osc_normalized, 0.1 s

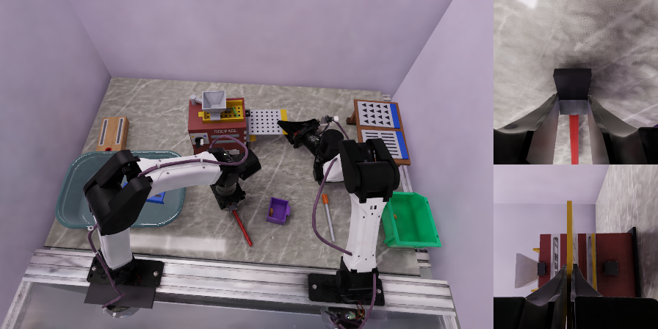R 486 -118 104, 79 62 -1, -1 0 -100, 4. L 220 32 26, 18 8 -98, 51 -86 3, 25. Camera -104 -37 849, 49 3 -87, 7 -100 1

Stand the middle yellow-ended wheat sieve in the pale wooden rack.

[0.000, 0.000, 0.000, 0.000, 0.000, 0.000, 1.00, -0.001, -0.001, -0.003, 0.003, 0.003, -0.004, 1.00]
